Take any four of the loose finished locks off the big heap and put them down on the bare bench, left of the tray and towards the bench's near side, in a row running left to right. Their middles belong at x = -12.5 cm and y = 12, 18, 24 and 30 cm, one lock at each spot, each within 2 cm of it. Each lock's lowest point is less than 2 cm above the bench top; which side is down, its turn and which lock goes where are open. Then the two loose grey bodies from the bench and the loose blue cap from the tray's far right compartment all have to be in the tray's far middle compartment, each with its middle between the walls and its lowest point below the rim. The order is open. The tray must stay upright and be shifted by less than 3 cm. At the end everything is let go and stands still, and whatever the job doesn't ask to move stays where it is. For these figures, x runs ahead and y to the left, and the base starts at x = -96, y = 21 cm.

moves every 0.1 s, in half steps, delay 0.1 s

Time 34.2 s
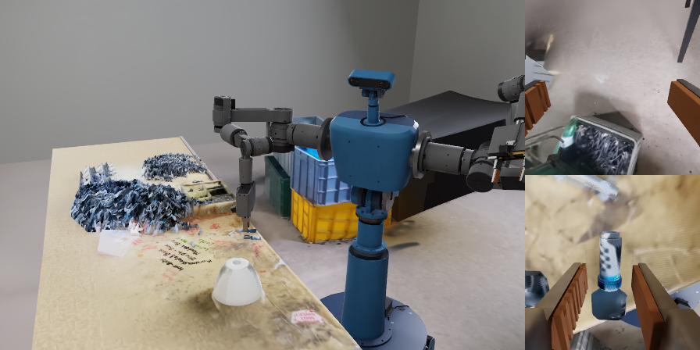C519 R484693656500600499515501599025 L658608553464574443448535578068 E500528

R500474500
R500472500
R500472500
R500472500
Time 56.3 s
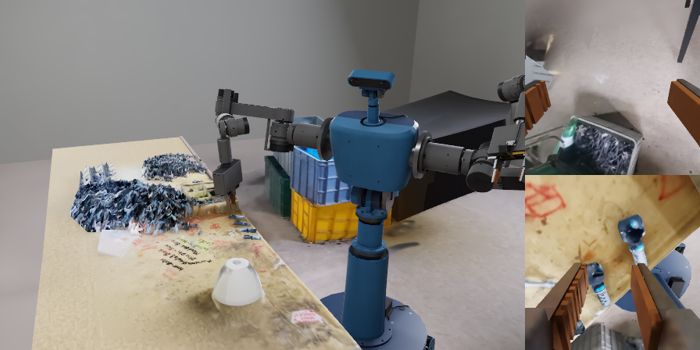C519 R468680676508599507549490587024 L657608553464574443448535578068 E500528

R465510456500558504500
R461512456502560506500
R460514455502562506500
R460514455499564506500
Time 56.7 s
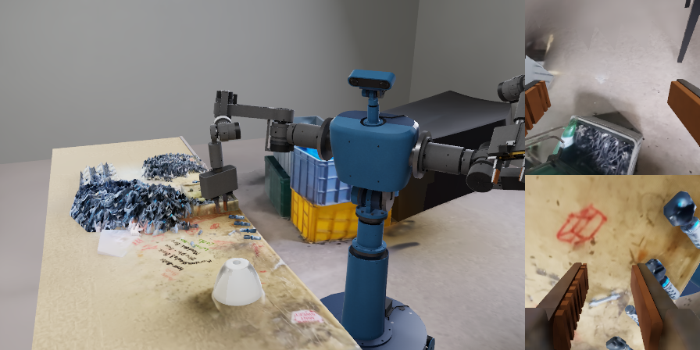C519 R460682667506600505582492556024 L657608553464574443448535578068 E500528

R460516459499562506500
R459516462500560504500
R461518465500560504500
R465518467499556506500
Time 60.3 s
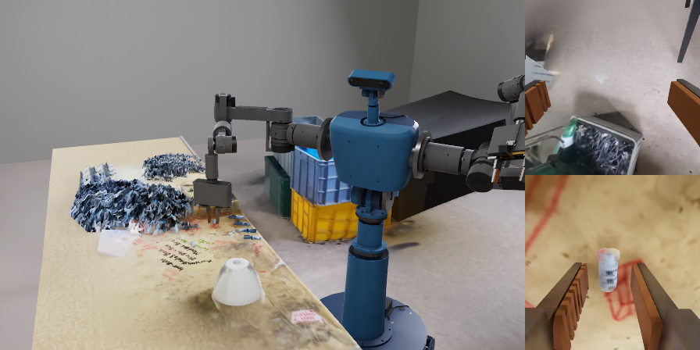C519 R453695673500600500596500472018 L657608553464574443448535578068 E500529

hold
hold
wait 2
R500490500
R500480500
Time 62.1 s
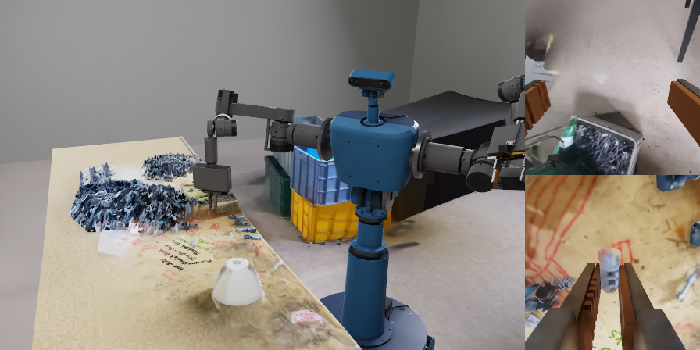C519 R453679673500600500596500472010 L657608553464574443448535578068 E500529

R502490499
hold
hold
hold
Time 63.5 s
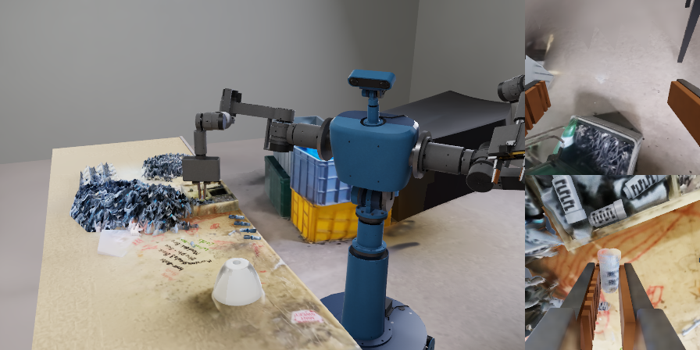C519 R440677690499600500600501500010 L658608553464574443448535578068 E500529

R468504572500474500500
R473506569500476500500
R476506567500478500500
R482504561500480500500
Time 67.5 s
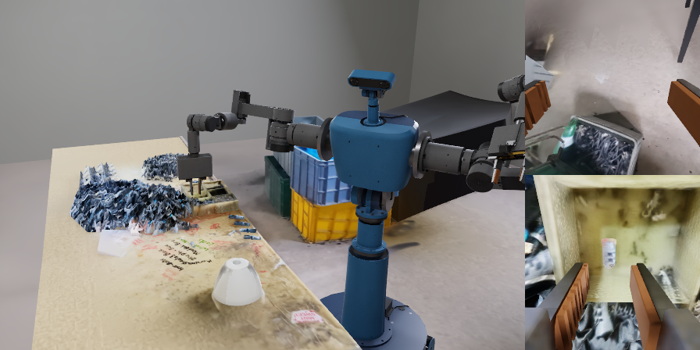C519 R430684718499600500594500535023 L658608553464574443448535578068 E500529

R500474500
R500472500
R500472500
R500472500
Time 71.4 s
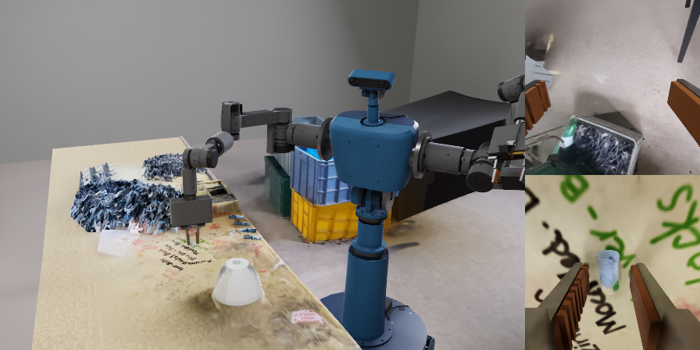C519 R440694629501600493594502535023 L658608553464574443448535578068 E500528

R500508500500500500484
R500502500500500500484
R500500500500500500495
hold
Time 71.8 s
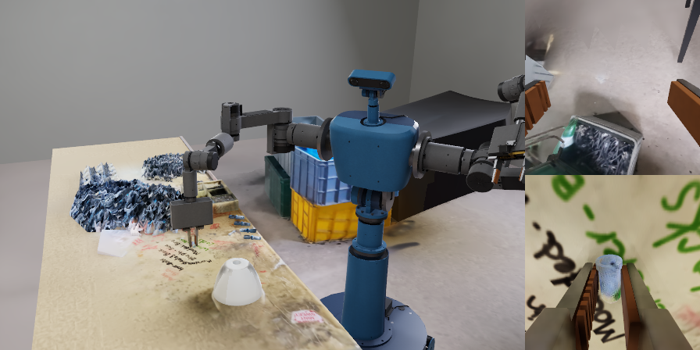C519 R440696629501600493594501535012 L658608553464574443448535578068 E500528

hold
R500490500
R500480500
R500474500
R500472500
R500472500
R499472498
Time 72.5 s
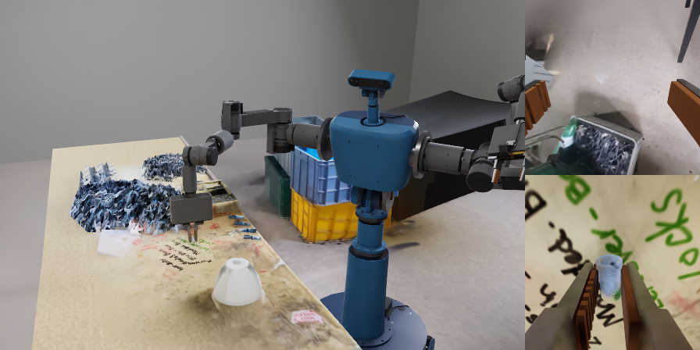C519 R440691629501600493594501535012 L658608553464574443448535578068 E500528

R501472497
R502472499500498500504
R500486500498498501490
hold
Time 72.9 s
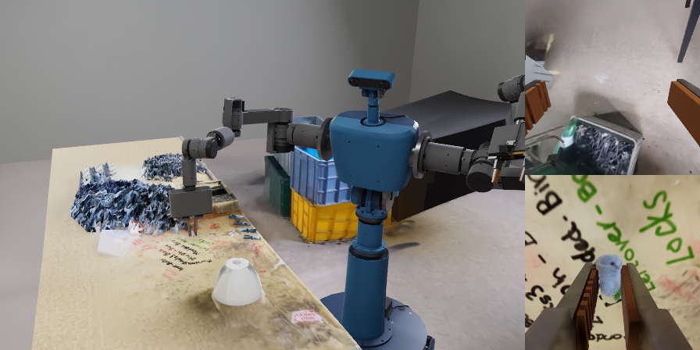C519 R440685629501600493593502536012 L658608553464574443448535578068 E500528

R500500500499502498504
hold
R496498505500500500490
R486494516
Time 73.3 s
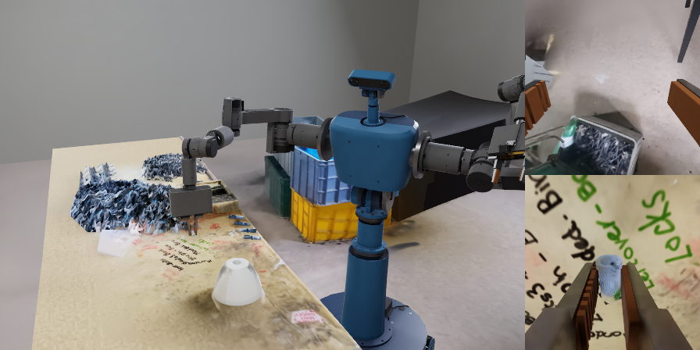C519 R440685629501600492593501536012 L658608553464574443448535578068 E500528

R474490533503500501504
R462484552
R454480566501500502490
R449478584
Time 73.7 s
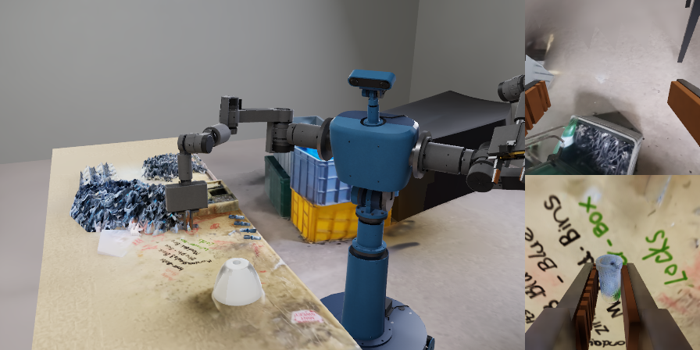C519 R434683637501600494593502536012 L658608553464574443448535578068 E500529

R448476598503502501504
R450476609
R455478620503502501490
R464482627
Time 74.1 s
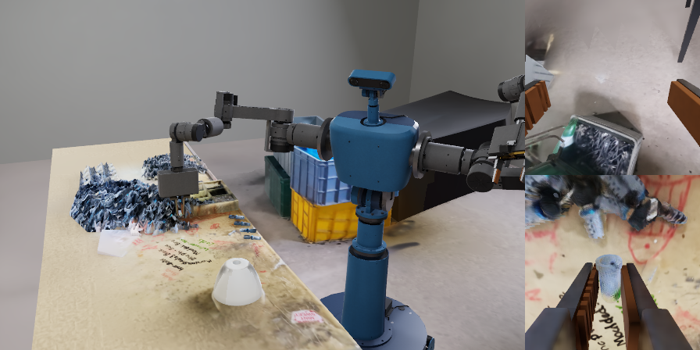C519 R424678658500600496593502537012 L658608553464574443448535578068 E500529

R476484631503502501504
R484488637
R496492630503502501490
R507496628
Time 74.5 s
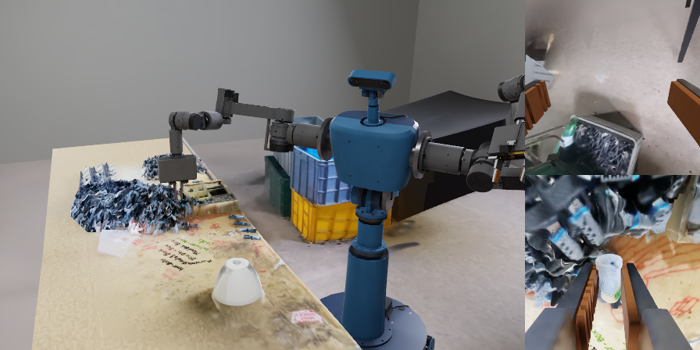C519 R420675686499600498593502536012 L658608553464574443448535578068 E500529

R517500621502502499504
R525504612
R530508597500502500490
R533510583
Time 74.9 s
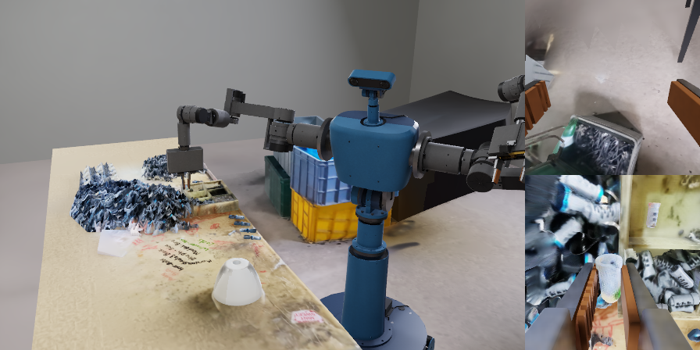C519 R424675710499600499593501536012 L658608553464574443448535578068 E500529

R532508567501500497504
R528508553
R521506537502502499490
R514504522
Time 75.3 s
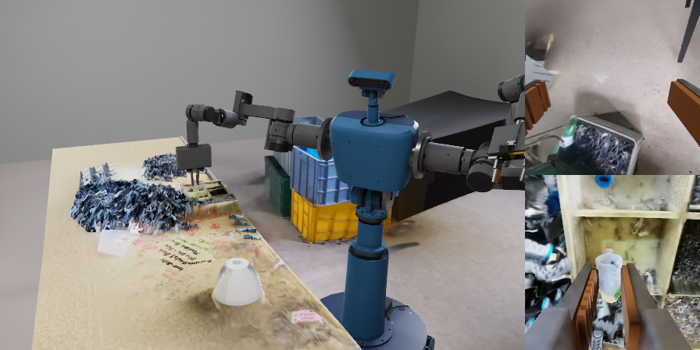C519 R430677724500600500593500536012 L658608553464574443448535578068 E500529

R505502508499500498504
hold
R502500499500500500490
hold
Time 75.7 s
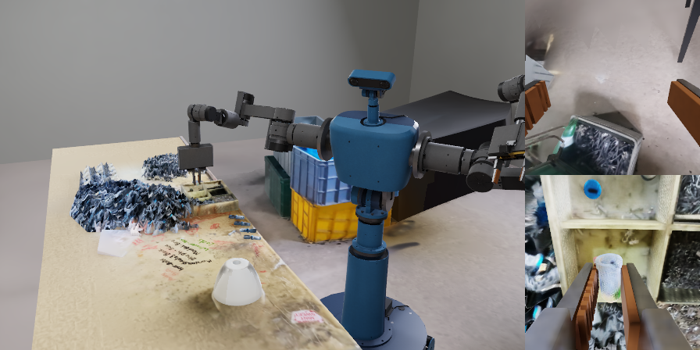C519 R431677726500600501593500536012 L658608553464574443448535578068 E500529

R500500500500500500504
hold
R502500499500500500490
R500512500
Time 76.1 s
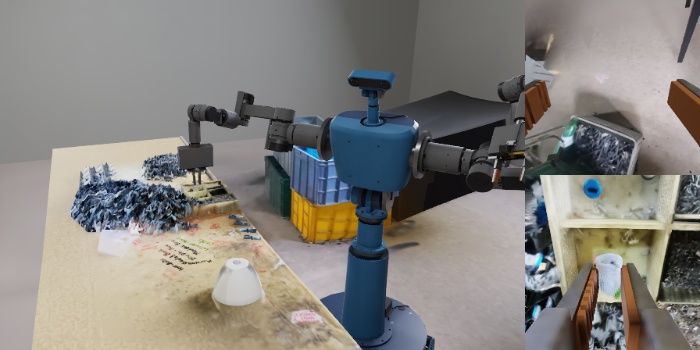C519 R431677725500600501593500536012 L658608553464574443448535578068 E500529

R499524503500500500504
R501528502
R501528502500500500490
R501522502
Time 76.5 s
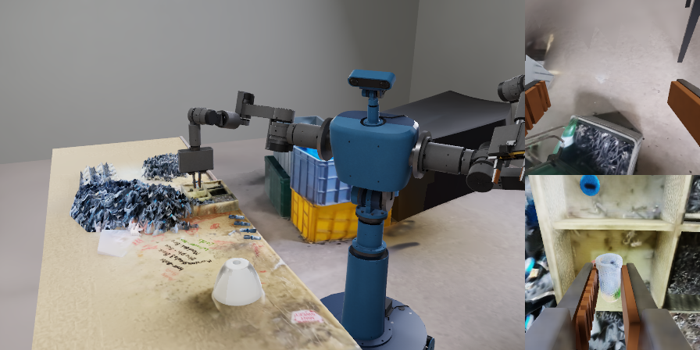C519 R431681725500600500593500536012 L658608553464574443448535578068 E500529

R501522502500500500504
R501526502
R499528503500500500490
R499528503
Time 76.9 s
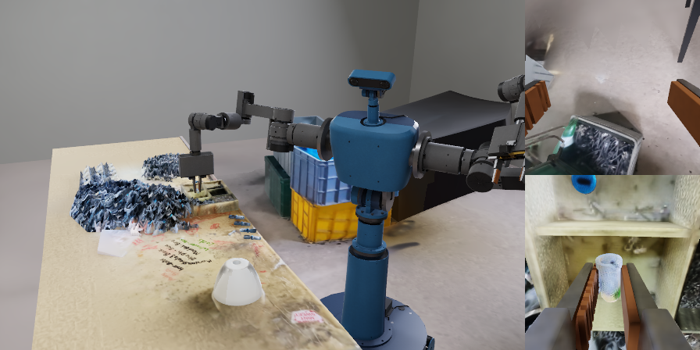C519 R431686725500600500593501536012 L658608553464574443448535578068 E500529

R501520502500500500504
R501520502
R500524500500500500490
R500520500
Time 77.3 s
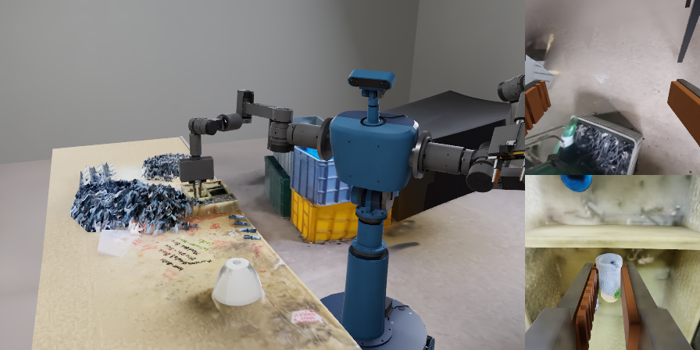C519 R431691726500600499593501536012 L658608553464574443448535578068 E500529

R500514500500500500504
R501506502500500500514
R501502502500500500511
hold
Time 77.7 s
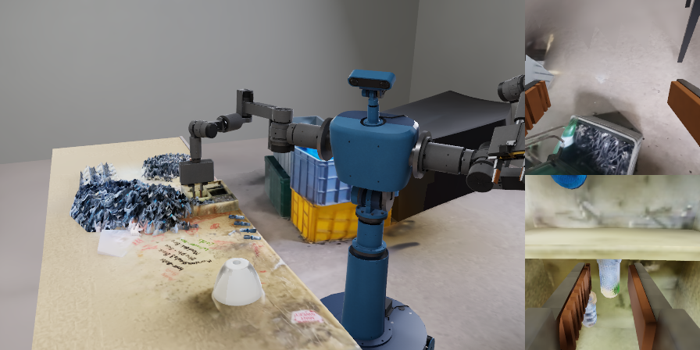C519 R431693726500600499594501535022 L658608553464574443448535578068 E500529

hold
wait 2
R500490500
R500480500
R500474500
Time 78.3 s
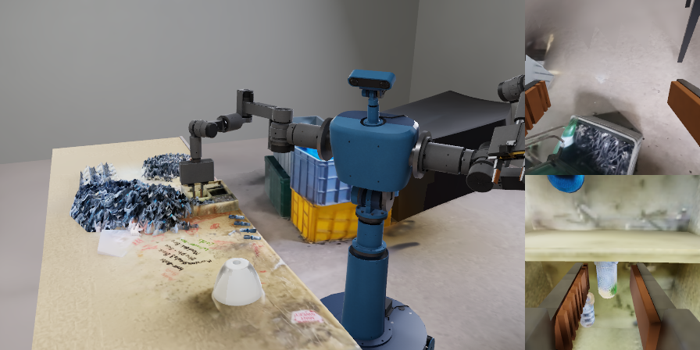C519 R431692726500600500594500535023 L658608553464574443448535578068 E500529

R499472498
R499472498
R499472498
R500476500
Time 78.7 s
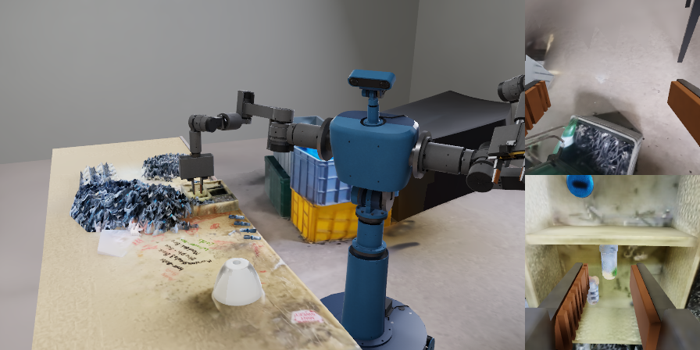C519 R431687726500600500593500536023 L658608553464574443448535578068 E500529

R500476500
R500474500
R499472498
R499472498
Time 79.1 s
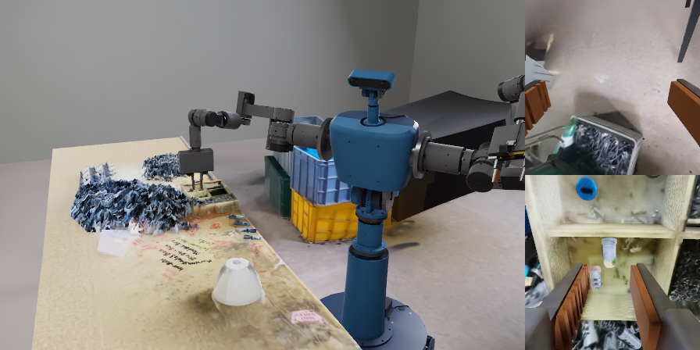C519 R431681726500600500593500536023 L658608553464574443448535578068 E500529

R499476498
R502488499
hold
hold
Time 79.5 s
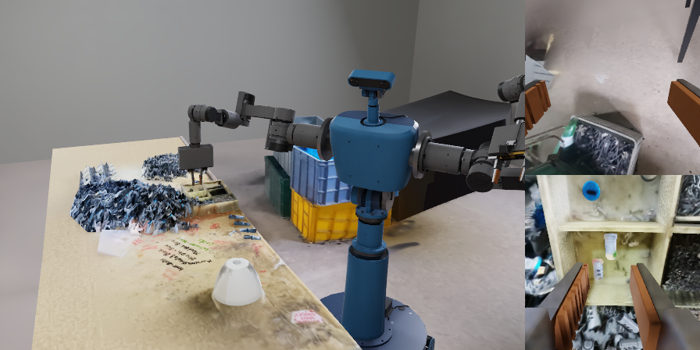C519 R431678726500600500593501536023 L658608553464574443448535578068 E500529

hold
R481512519
R450532560
R447536573
R474520542
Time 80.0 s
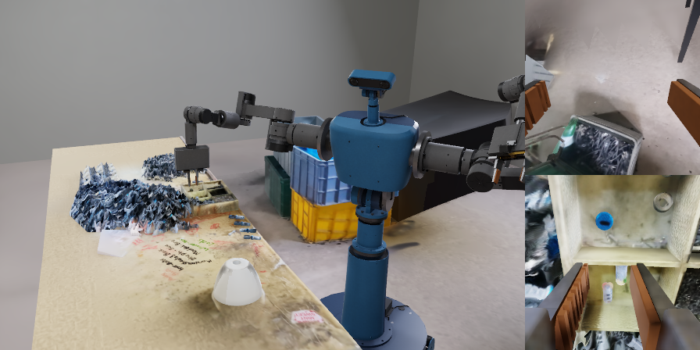C519 R425681733499600499593501536023 L658608553464574443448535578068 E500529

R495504510
hold
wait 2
R500512500
R502524499502498499500
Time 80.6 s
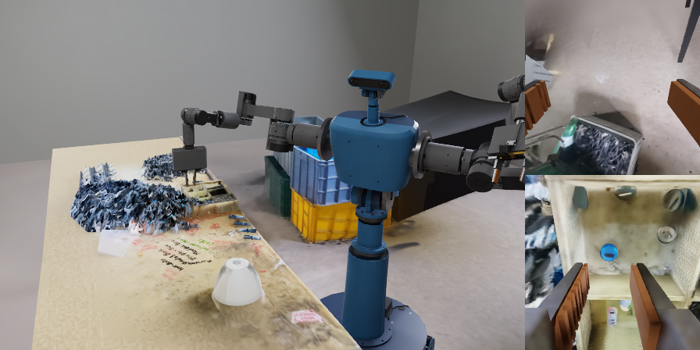C519 R423683736499600499594501535023 L658608553464574443448535578068 E500529

R502530499
R502530499
R501528502
R501522502
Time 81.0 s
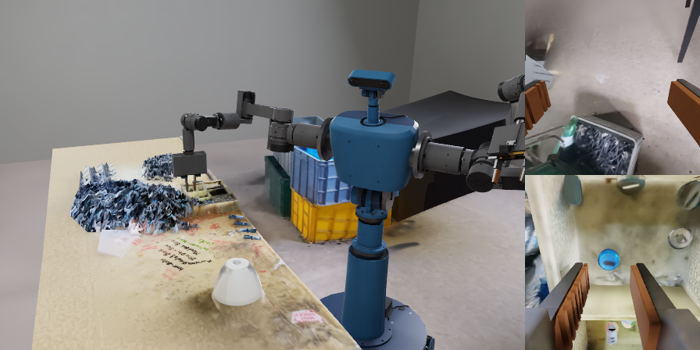C519 R423689736500600500593500536023 L658608553464574443448535578068 E500529

R500522500
R500524500
R501520502
R501514502
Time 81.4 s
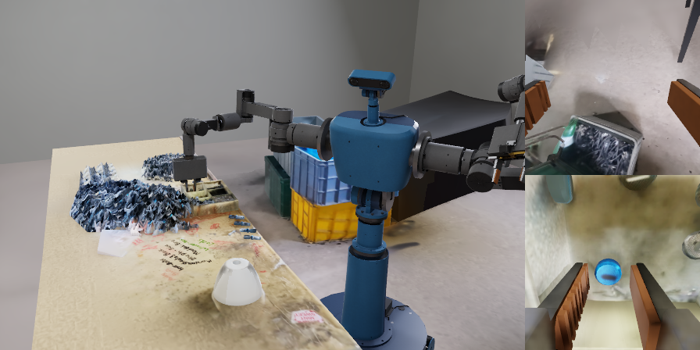C519 R423693736500600500593500536023 L658608553464574443448535578068 E500529

R500506500502500499484
R500502500502500499484
R500500500500500500494
R500500500500500500495
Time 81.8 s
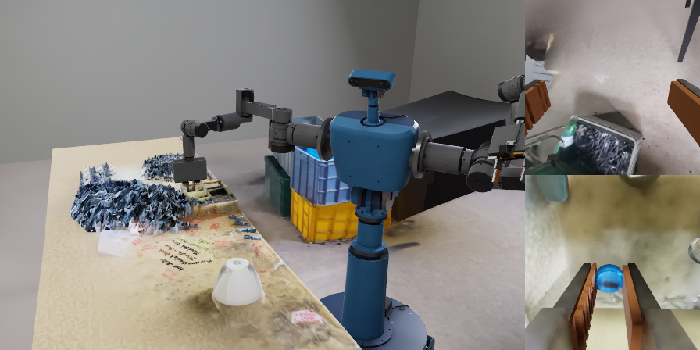C519 R423695736500600500593500536014 L658608553464574443448535578068 E500529

R500500500500500500494
R500490500
R500480500
R499474498
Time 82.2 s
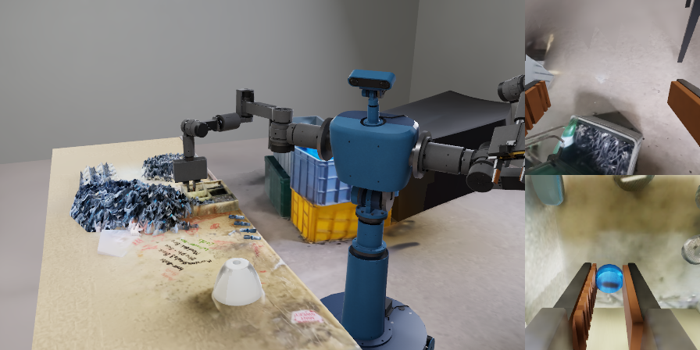C519 R423694736501600501593499536014 L658608553464574443448535578068 E500529

R500472500
R500472500
R499472498
R499472498
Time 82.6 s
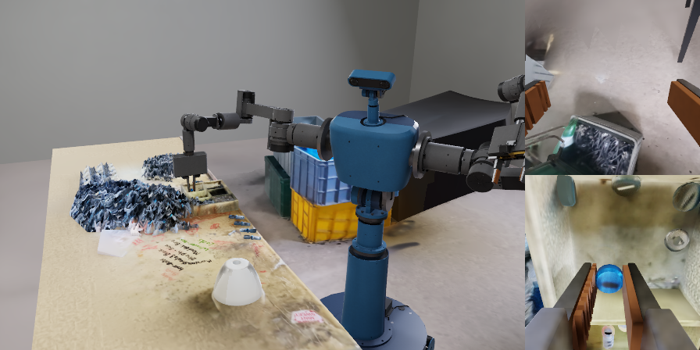C519 R423688736501600501593499536014 L658608553464574443448535578068 E500529

R500472500
R500472500
R499476498
R499490498
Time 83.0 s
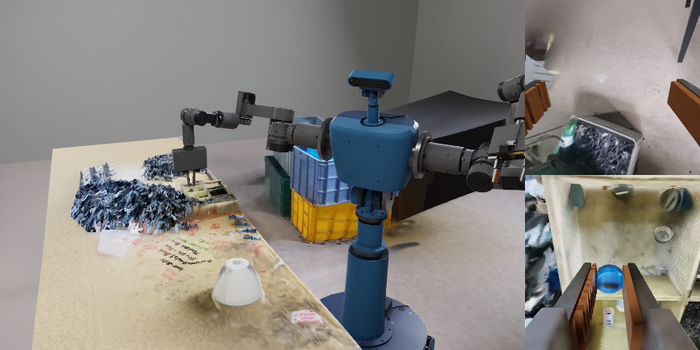C519 R423682736501600501593499536014 L658608553464574443448535578068 E500529

hold
hold
hold
R515500479
R552500432498500501490
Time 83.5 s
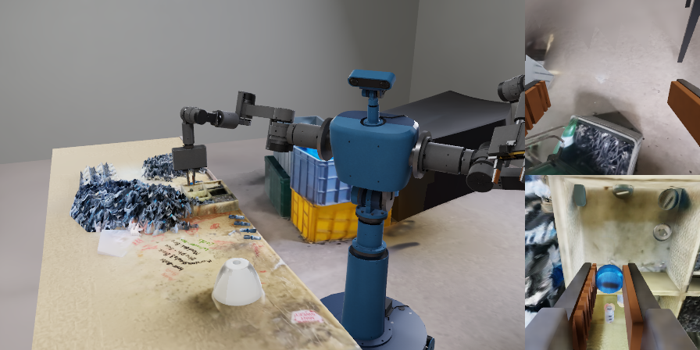C519 R424681735501600501593499536014 L658608553464574443448535578068 E500529

R585504406
R575506432
R536502470
R506500494
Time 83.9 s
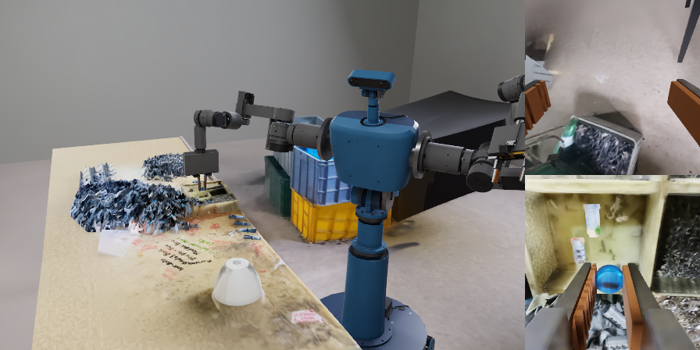C519 R437682721500600500593500536014 L658608553464574443448535578068 E500529

hold
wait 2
R500512500
R500524500
R502528499
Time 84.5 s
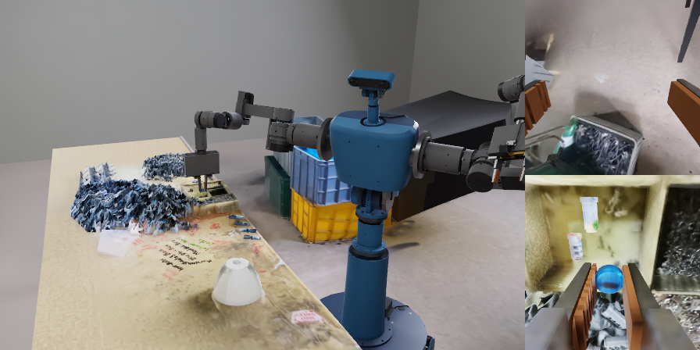C519 R437683720500600500593500536014 L658608553464574443448535578068 E500529

R502528499
R500530500
R500526500500502500490
R501524502
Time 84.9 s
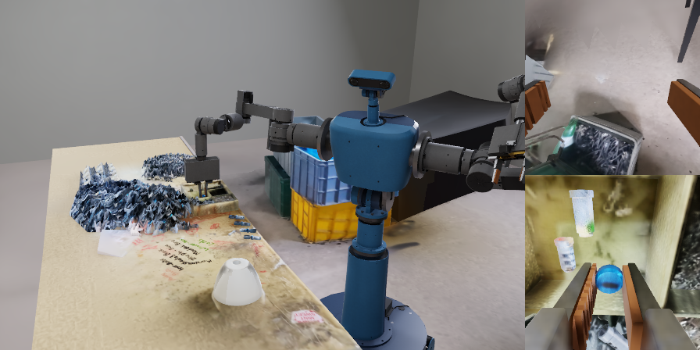C519 R437689720500600500593500536014 L658608553464574443448535578068 E500529

R501526502
R501520502
R500514500
R498506501500500500514
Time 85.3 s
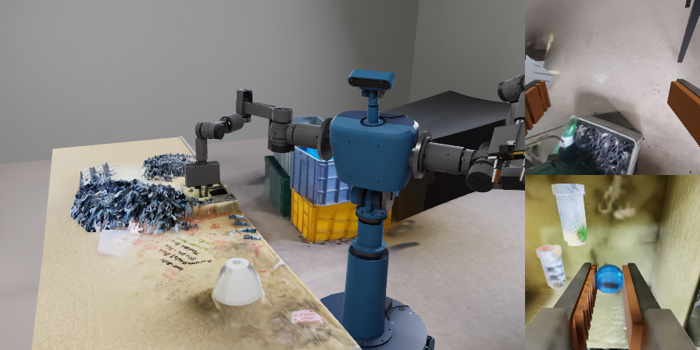C519 R438694720500600500594500535014 L658608553464574443448535578068 E500529

R498500501500500500510
R500500500
hold
hold
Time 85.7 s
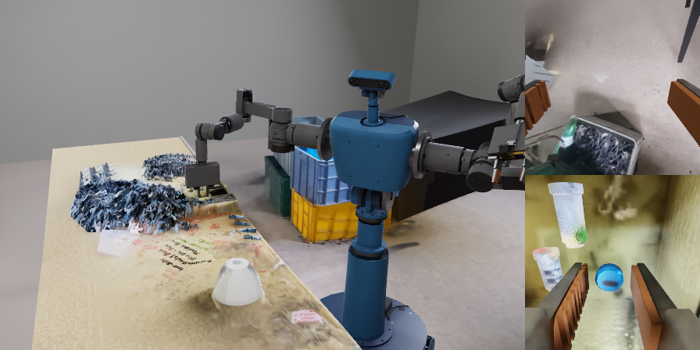C519 R438694720500600500594500535024 L658608553464574443448535578068 E500529

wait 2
R500490500
R500480500
R500474500
R500472500
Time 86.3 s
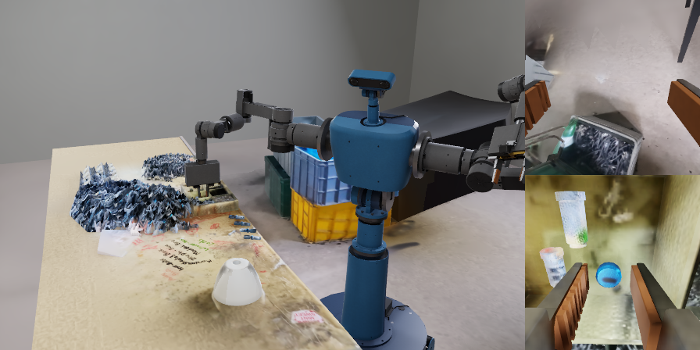C519 R438692720500600500594500535024 L658608553464574443448535578068 E500529

R499472498
R499472498
R499472498
R500472500
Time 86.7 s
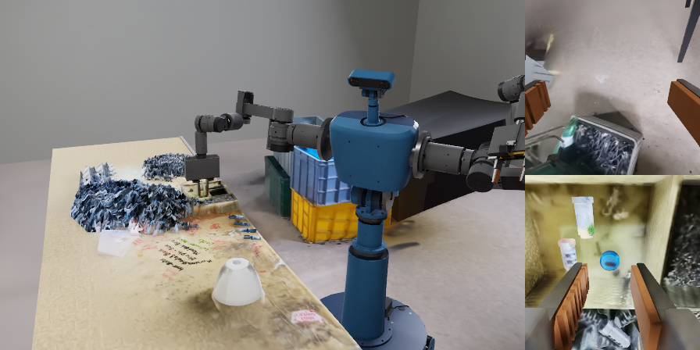C519 R437686720500600500593500536024 L658608553464574443448535578068 E500529

R502480499
R501480497
R500476500
R500472500
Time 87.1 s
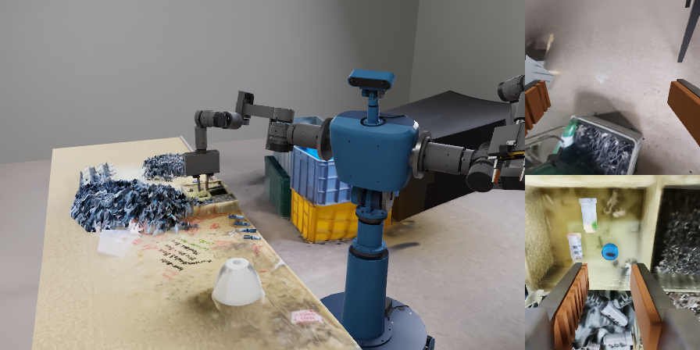C519 R438681720500600500593500536024 L658608553464574443448535578068 E500529

R499472498
R499472498
R500472500
R500480500
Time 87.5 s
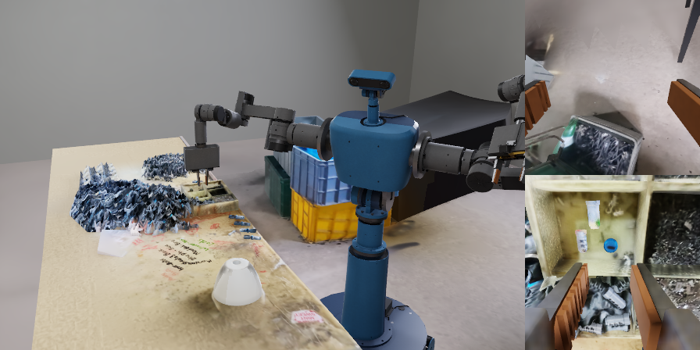C519 R438675720500600500593500535024 L658608553464574443448535578068 E500529

R499492498
hold
hold
hold
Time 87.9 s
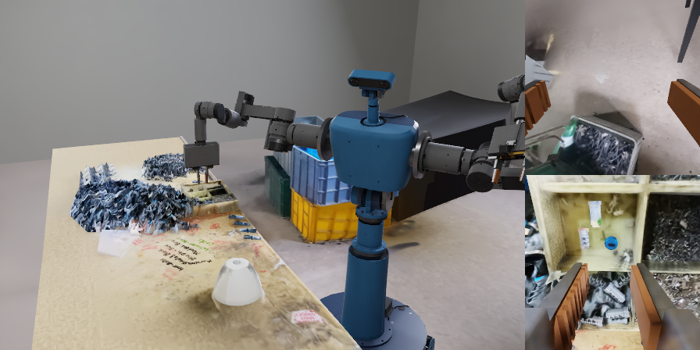C519 R437673720500600500593500536024 L658608553464574443448535578068 E500529

hold
hold
hold
hold
